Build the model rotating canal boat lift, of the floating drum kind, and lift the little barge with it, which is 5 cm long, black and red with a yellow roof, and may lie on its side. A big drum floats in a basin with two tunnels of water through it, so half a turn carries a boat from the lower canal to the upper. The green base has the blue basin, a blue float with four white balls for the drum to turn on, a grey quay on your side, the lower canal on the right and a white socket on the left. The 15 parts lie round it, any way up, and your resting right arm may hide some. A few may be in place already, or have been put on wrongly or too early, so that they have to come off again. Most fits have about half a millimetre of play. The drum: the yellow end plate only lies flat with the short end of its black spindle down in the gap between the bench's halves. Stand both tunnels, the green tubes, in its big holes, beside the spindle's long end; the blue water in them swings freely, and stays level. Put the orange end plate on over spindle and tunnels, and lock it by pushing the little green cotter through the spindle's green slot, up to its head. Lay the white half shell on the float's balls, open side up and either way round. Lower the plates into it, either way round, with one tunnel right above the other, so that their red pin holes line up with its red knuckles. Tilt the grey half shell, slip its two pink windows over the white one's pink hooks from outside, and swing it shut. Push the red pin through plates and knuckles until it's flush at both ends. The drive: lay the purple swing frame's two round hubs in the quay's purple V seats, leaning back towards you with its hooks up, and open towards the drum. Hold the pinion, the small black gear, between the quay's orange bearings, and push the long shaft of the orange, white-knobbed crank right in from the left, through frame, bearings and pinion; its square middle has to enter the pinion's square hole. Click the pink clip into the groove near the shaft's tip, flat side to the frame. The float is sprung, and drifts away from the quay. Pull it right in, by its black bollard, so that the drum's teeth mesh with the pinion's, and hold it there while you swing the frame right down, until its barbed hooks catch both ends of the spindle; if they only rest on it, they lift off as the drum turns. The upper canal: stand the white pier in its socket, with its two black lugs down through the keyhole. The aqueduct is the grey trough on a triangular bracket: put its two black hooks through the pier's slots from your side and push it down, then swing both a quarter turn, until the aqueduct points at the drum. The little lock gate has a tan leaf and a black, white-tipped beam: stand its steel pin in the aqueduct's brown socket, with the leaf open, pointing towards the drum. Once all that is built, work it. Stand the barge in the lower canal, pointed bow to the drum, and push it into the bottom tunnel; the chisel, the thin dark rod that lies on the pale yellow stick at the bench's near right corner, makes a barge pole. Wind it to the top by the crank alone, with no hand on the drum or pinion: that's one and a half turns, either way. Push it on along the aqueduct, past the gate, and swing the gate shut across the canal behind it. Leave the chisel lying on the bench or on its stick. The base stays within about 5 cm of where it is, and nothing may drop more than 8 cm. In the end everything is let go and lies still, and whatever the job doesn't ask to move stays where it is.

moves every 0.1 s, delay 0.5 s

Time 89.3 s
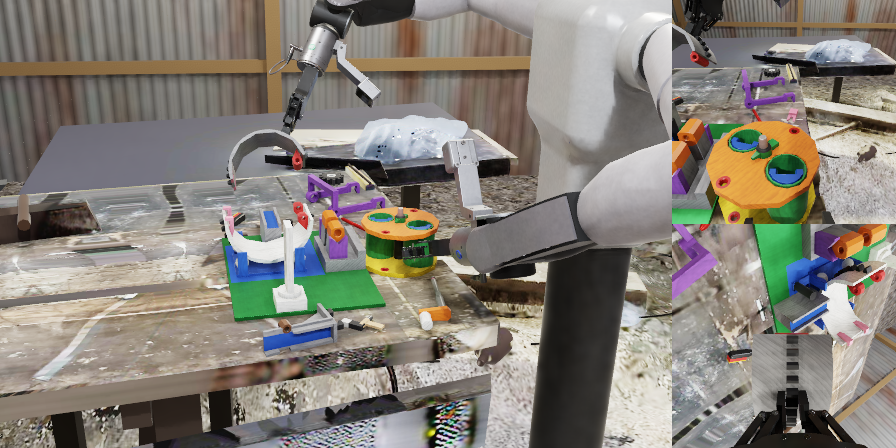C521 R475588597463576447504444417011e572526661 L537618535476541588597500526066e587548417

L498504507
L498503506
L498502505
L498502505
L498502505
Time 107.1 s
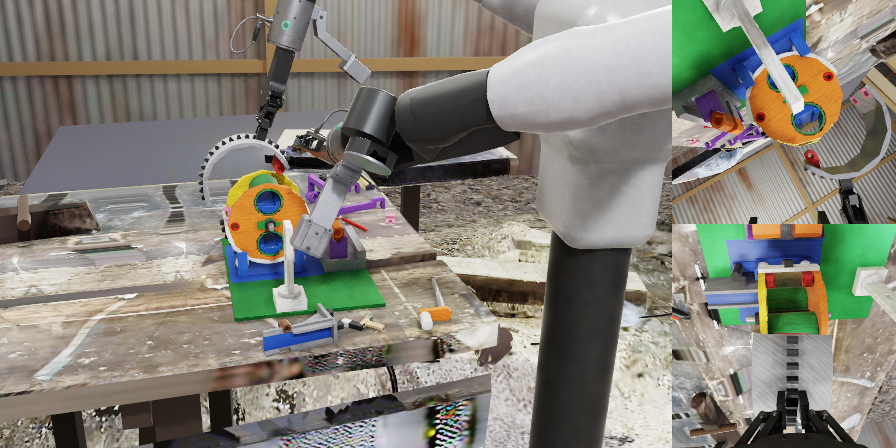C521 R469576545469595491518497402011e539502613 L495577523477535591411454495057e572525423

R505504502e504494503
R504503502500500501490e504493502
R502501502
hold
hold
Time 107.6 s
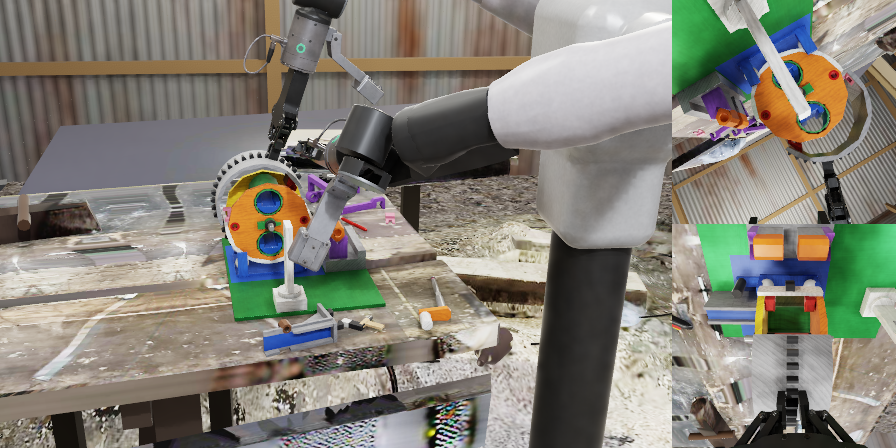C521 R474582544468595496520503402011e538503611 L495578521481531593411456496057e573528422

hold
hold
hold
R500501500500500501490
hold
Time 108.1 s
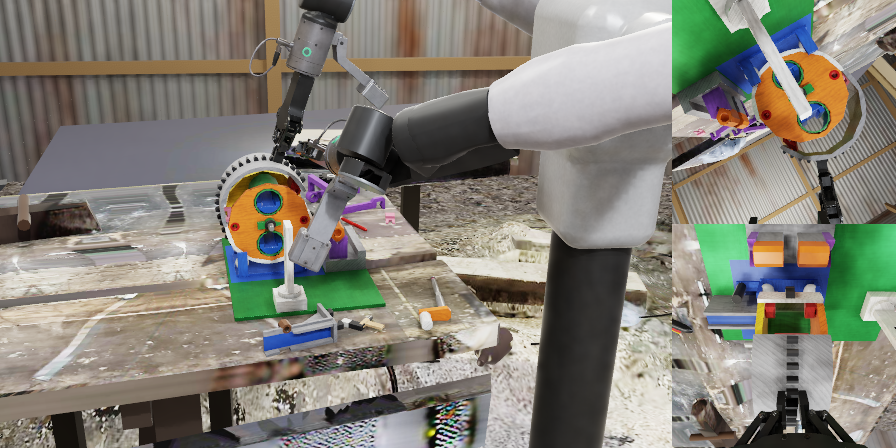C521 R475583545467594496520503402011e539501611 L496578521481531593410456496057e573528422

R501501500
R501503501
R502506501
R502507501499500501490
R503508501
R503505501
R502503500
hold
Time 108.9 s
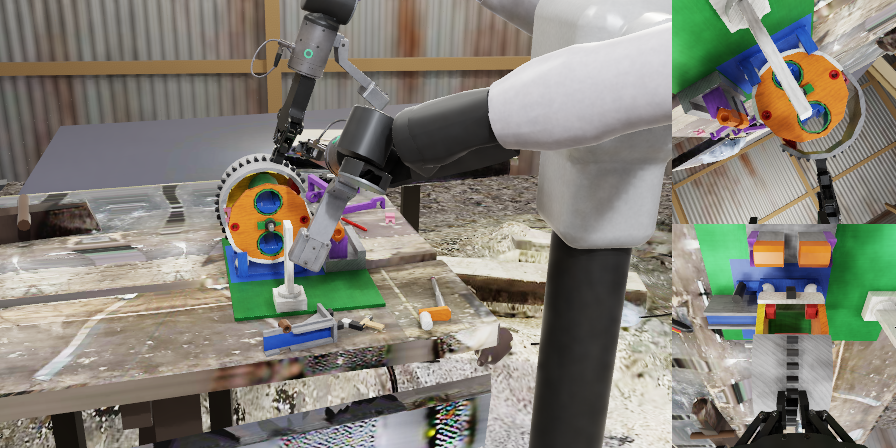C521 R475584545465594496520503402011e539501612 L496578521481531593410456496057e573528422

hold
hold
hold
hold
hold
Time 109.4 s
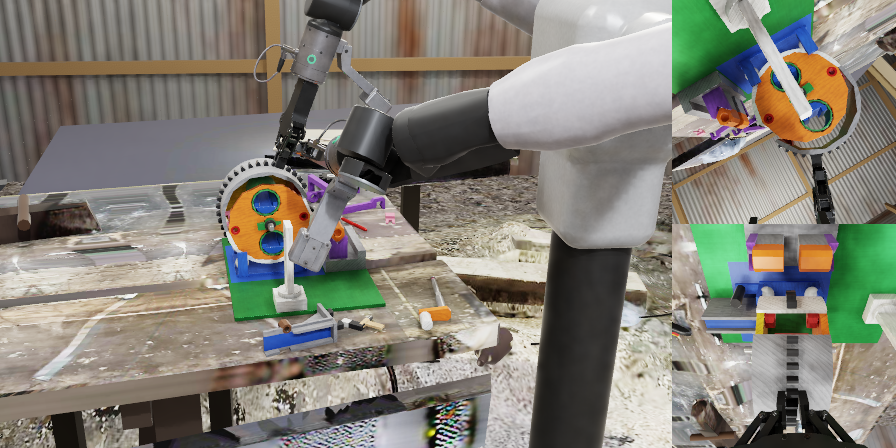C521 R476586545464593495520503402011e539502613 L496578521481531593410456496057e573528422

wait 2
R501502500500500502490
R503504500500499503490
R504504501499499503490
R504504502499500503490
R504504501499500504490
R504504501499500504490
R504503501499500504490
R504504501499500503490
R506506502499499507490
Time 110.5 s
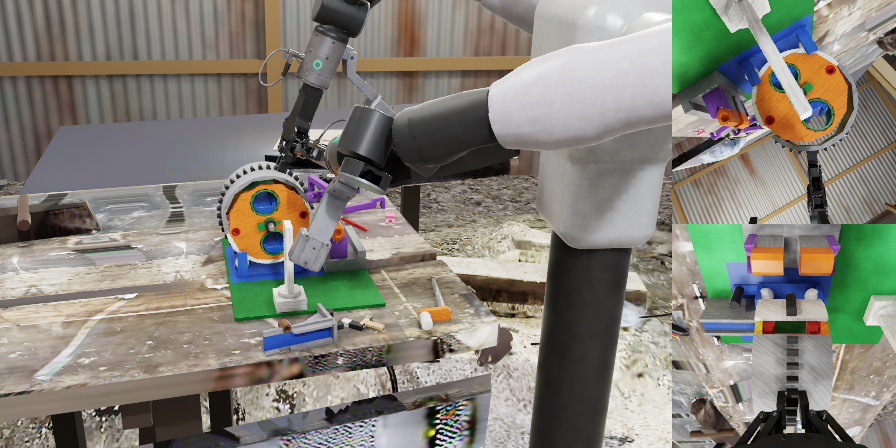C521 R477588545461592495520503402011e540502615 L496578521481531593410456496057e573528422

R507507502498499510490
R508508502498499510490
R506507502499500505490
R505507502499500504490
R505507502499500506490
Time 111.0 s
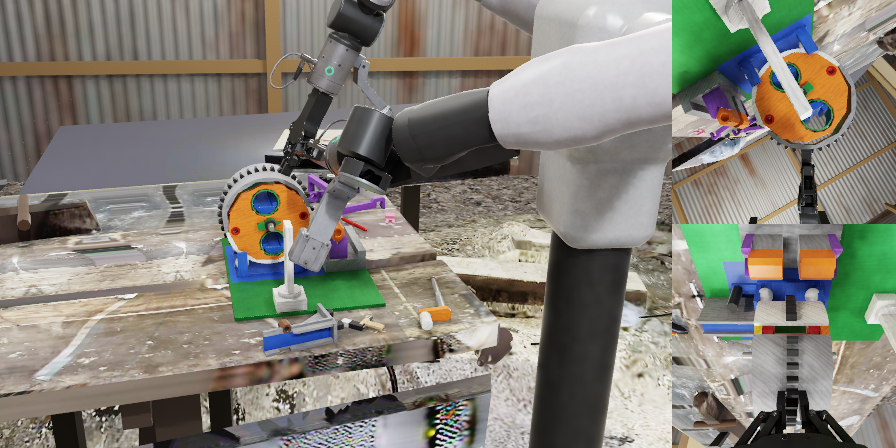C521 R478589545453588493519503402011e541502617 L496578521481531593410456496057e573528422

R507508502498499508490
R507509502498499508490e498509506
R505508502499500504490e498508504
R504506501
R502505501
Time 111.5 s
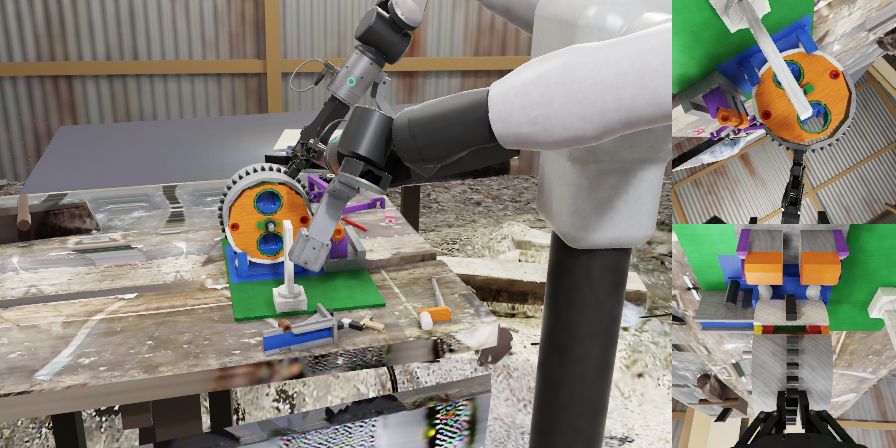C521 R481590546441580491519503402011e542503621 L496578521481531593410456496057e573528422

R502505501
R502505501
R502505501
R502506501
R502506501
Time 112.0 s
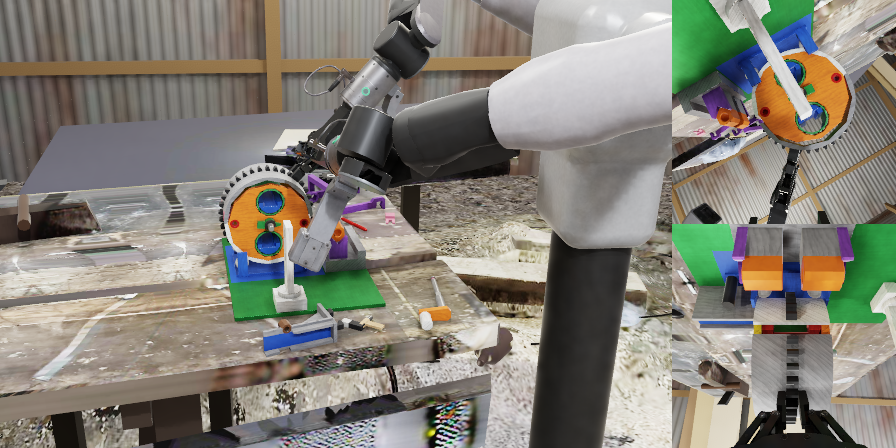C521 R482591546433573489519503402011e541504622 L496578521481531593410456496057e573528422

R502505501
R502505501
R502505501
R502505501
R502505501
R500503500501500496490
R498500500501500494490
R496498499501500494490
R496496499501500494490
R493492498501500494490
R492490498501500494490
R491490498501500494490
R491490497501500494490
R491490497501501494490
R492490498501501494490
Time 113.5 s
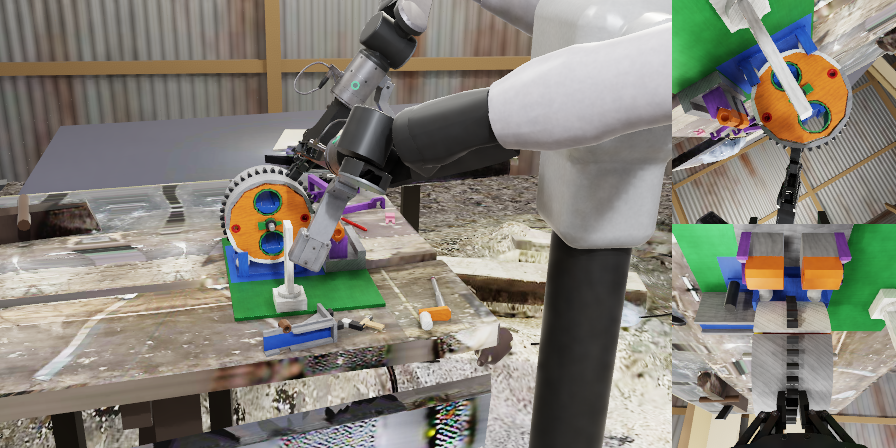C521 R481591546441580490520503402011e541504621 L496578521481531593410456496057e573528422

R492490498501500494490
R491489498501500495490
R493490498501501496490
R496492498501501497490
R498495499
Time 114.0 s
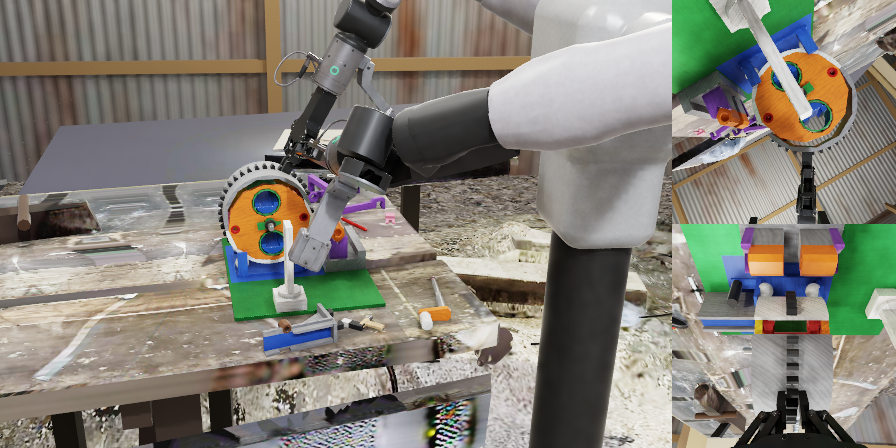C521 R478588545452587493520503402011e541503619 L496578521481531593410456496057e573528422

R498496500
R498497500
R498497500
R499497500
R499498500
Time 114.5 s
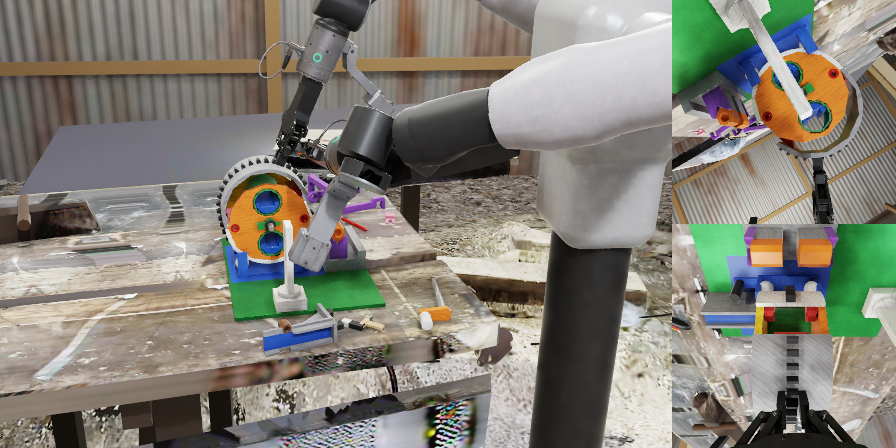C521 R476585545460592495519503402011e540502615 L496578521481531593410456496057e573528422

R499498500
R499498500
R499498500
R499498500
R499498500
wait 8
R499499500500500499490
R499500500500500498490
R499501499
R501504499
R503507499
R504509500500499501490
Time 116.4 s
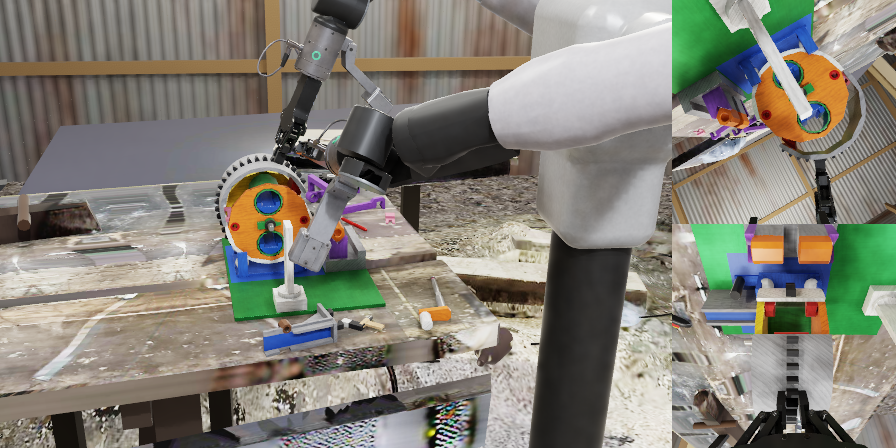C521 R475584545460592495519503402011e540502615 L496578521481531593410456496057e573528422

R504509500
R504507501
R503505500
R503504500
R503504500
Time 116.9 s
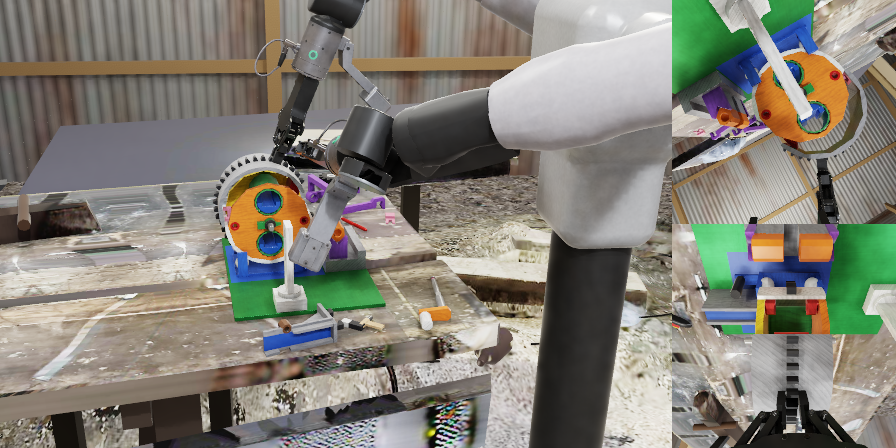C521 R475584545461592495519503402011e540502614 L496578521481531593410456496057e573528422

R503504500
R502504500
R502503500
R502502500
R502502500
R502502500
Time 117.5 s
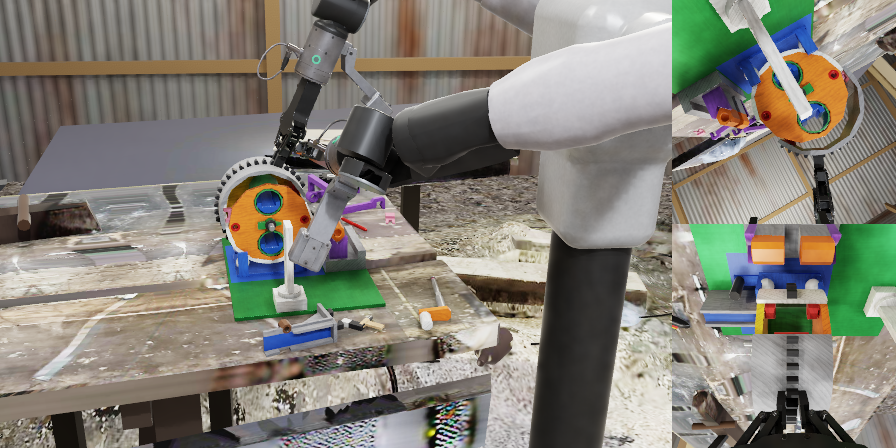C521 R475585545459591494520503402011e540502615 L496578521481531593410456496057e573528422

R502502500
R502502500
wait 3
R499498499500500498490
R497496499501500497490
R495494498501500497490
R494493498501500497490
R496493498501501497490
R497493499501501498490
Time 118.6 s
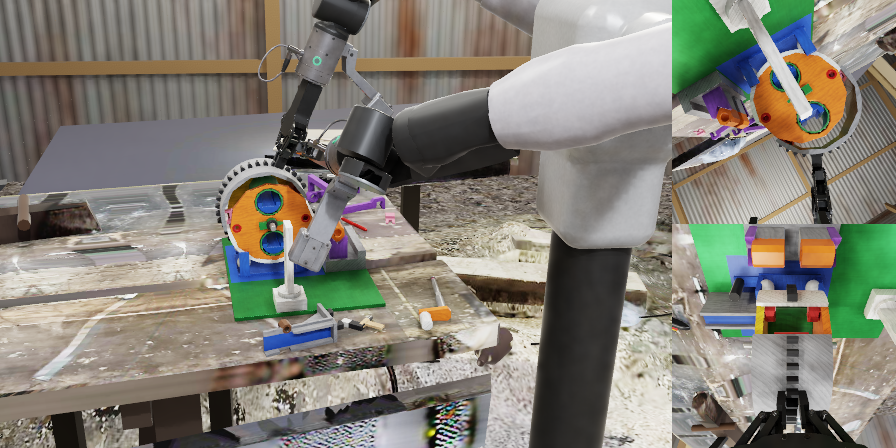C521 R476586545460592494520503402011e540502615 L496578521481531593410456496057e573528422

R498495499
R498497499
R498497499
R498497500
R499498500
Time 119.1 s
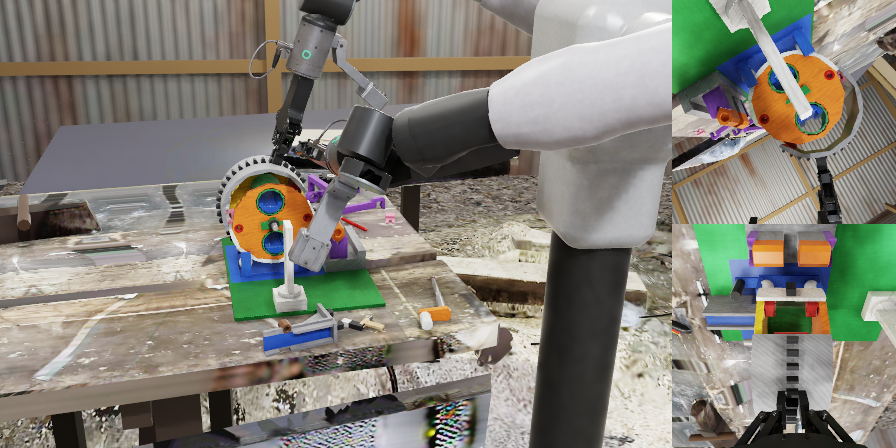C521 R475584545467594496520503402011e539502612 L496578521481531593410456496057e573528422

R499498500
R499498500
R499497500
R498497500
R498498500
R499498500
R499498499
R499498500
R501497500
R503497500499500502490
R502497500
R501498500
R500498500
R499498499
R499498499
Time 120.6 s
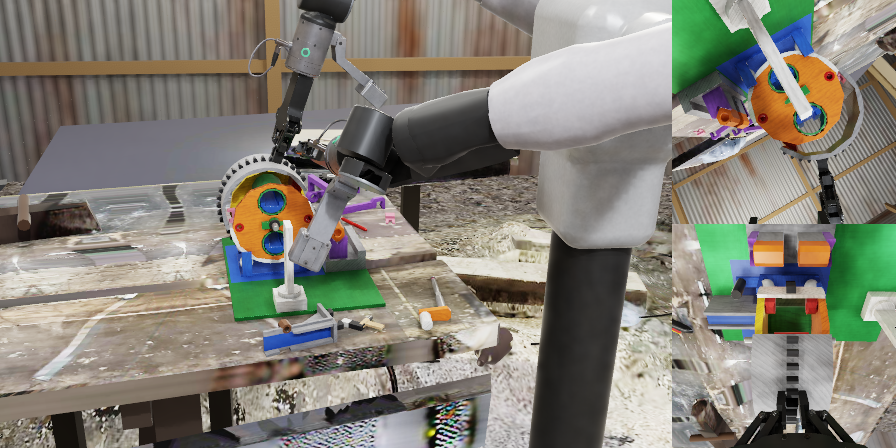C521 R475583545467594496519503402011e539502612 L496578521481531593410456496057e573528422

R499498499
R499498499
R499498499
R499498499
R499498499
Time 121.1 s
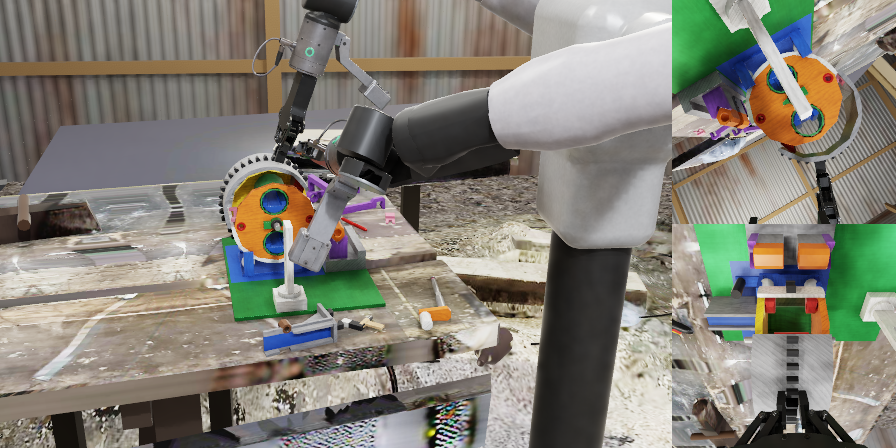C521 R476583545466594496519503402011e539502613 L496578521481531593410456496057e573528422

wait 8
R501500502500500502490
R503501502499500505490
R504501501499499503490
R503501501
hold
hold
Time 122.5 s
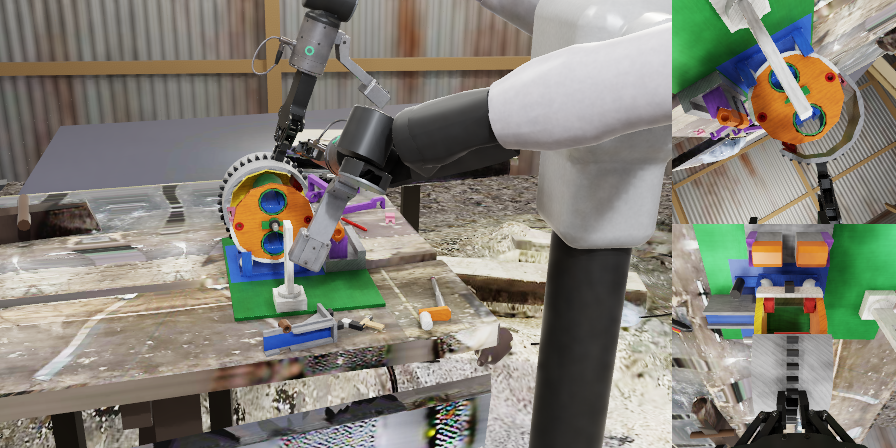C521 R476583544465594496519503402011e539501613 L496578521481531593410456496057e573528422

hold
hold
hold
hold
R501501500500500501490
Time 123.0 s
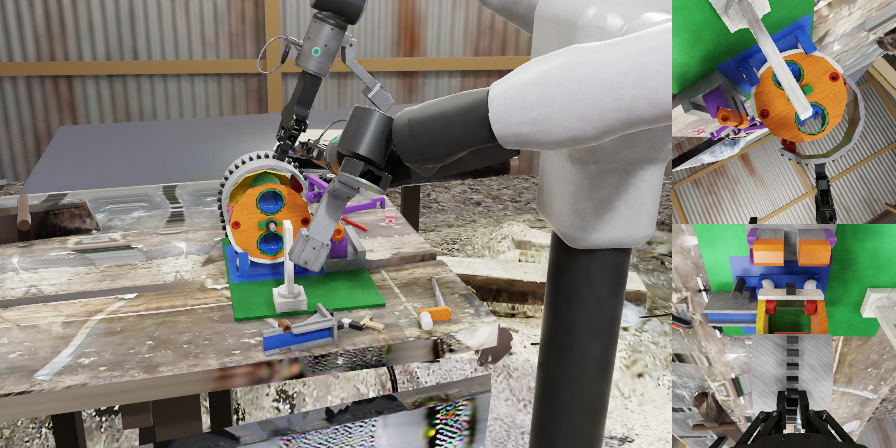C521 R476583545462592495520503402011e540501615 L496578521481531593410456496057e573528422

R501502500
R501502500500500502490
R501502501
R501502501499500502490
R500502501499500502490
hold
R500502500
R500504500
R500506500
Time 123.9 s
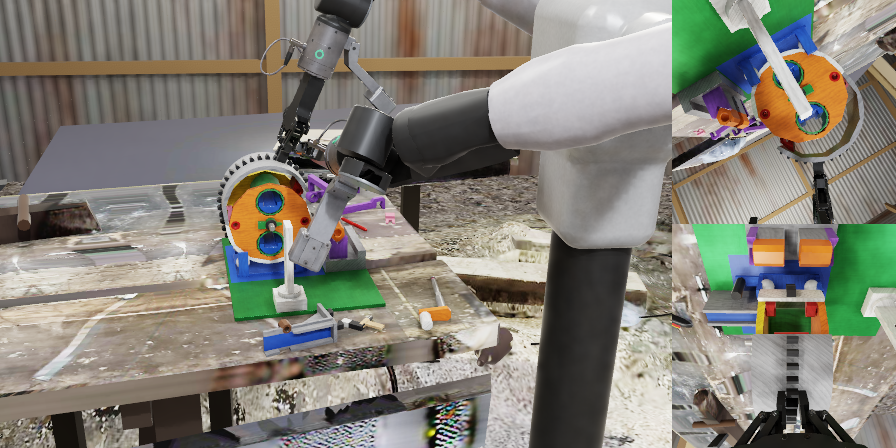C521 R477583545459591494520503402011e540501616 L496578521481531593410456496057e573528422

R501507500
R501507500
R501504500
R501502500
hold
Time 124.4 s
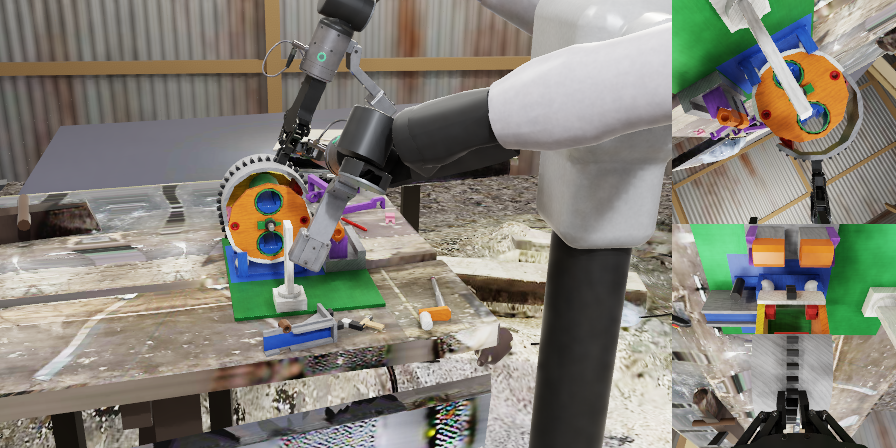C521 R477584545458591494520502402011e541502617 L496578521481531593410456496057e573528422

hold
hold
hold
hold
hold
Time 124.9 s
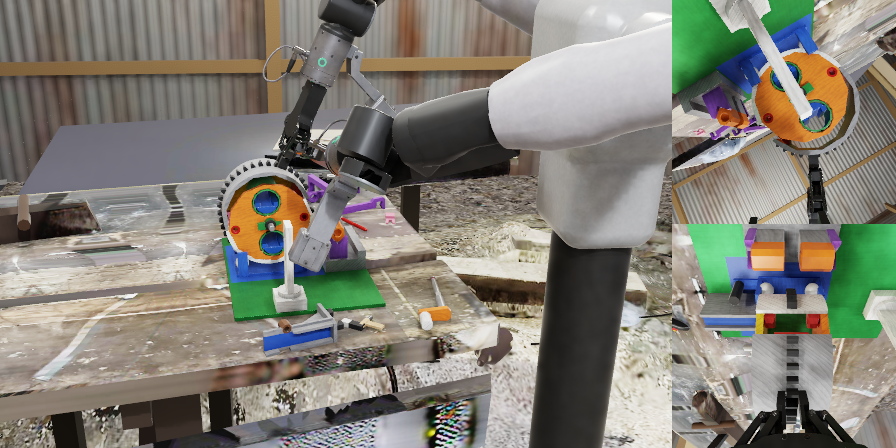C521 R477586545458590494520502402011e540502617 L496578521481531593410456496057e573528422

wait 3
R501502500500500501490
R502504501500500503490
R503505501500500504490
R503505501499500503490
R503505501499500503490
R503505501499500503490
R504505501499500504490
R504505501499500504490
R505505501499500507490
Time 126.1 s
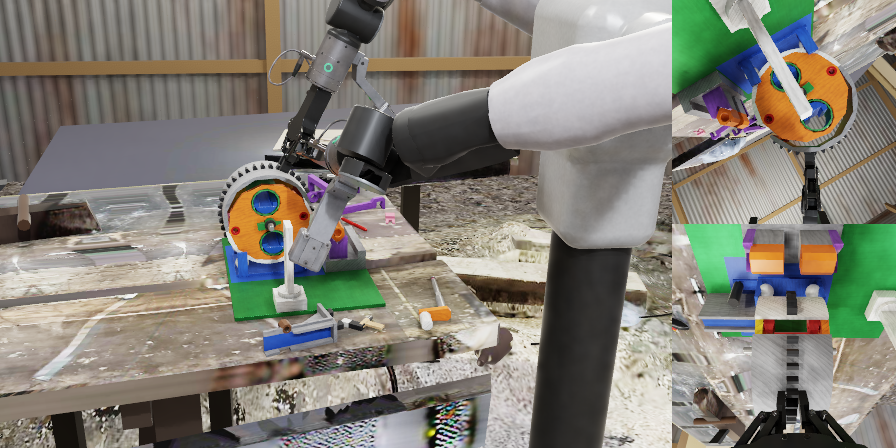C521 R478588545454589493520503402011e540503617 L496578521481531593410456496057e573528422

R505505502498500509490
R506506502498499508490
R506506502498499508490
R506506502498500508490
R506506502499500508490
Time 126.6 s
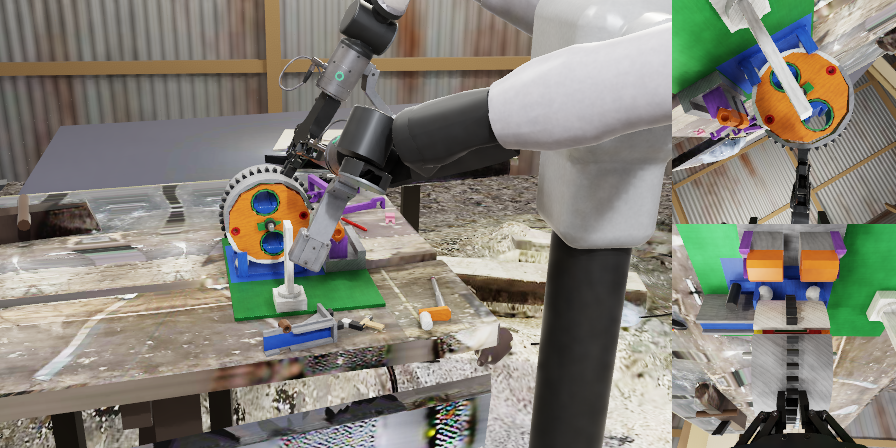C521 R479590545447585492519503402011e541503620 L496578521481531593410456496057e573528422

R504505501499500506490
R503503501500500503490e498506502
hold
hold
hold
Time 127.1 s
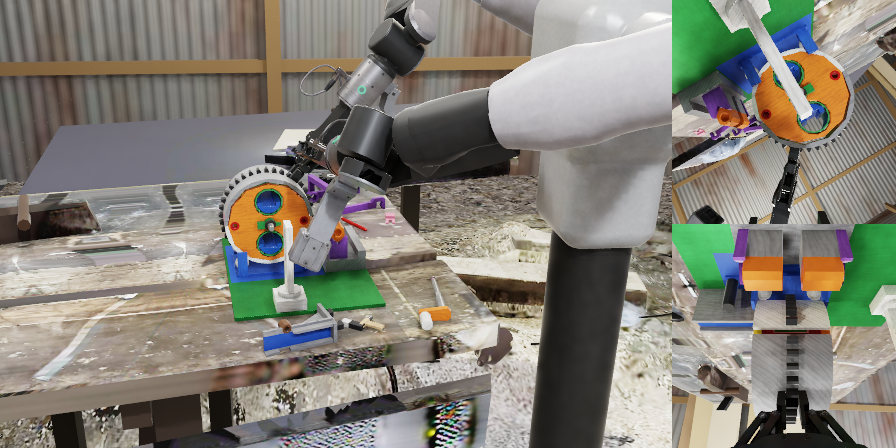C521 R482591546434575489519503402011e541505622 L496578521481531593410456496057e573528422

hold
hold
R500500500500500500514
R500500500500500500507
hold
